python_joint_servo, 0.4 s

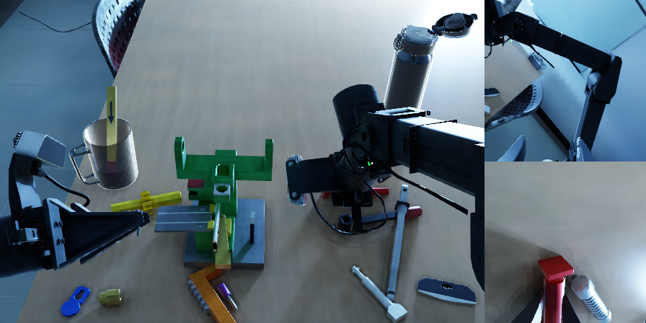R joints 13 130 103 -30 4 -82, 549 -179 17, 49 6 -87, 86 7 50, 12. L joints -16 77 29 60 62 -58, 264 78 242, 23 -97 12, -66 -7 75, 34. Camera -58 -41 600, 75 3 -65, 5 -100 0
right.servo_j([0.233, 2.277, 1.790, -0.524, 0.065, -1.435])
right.gripper.move(0.012)
left.servo_j([-0.275, 1.351, 0.513, 1.047, 1.076, -1.016])
left.gripper.move(0.034)

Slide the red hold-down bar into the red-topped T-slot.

right.servo_j([0.230, 2.244, 1.870, -0.653, 0.047, -1.427])
right.gripper.move(0.000)
left.gripper.move(0.026)
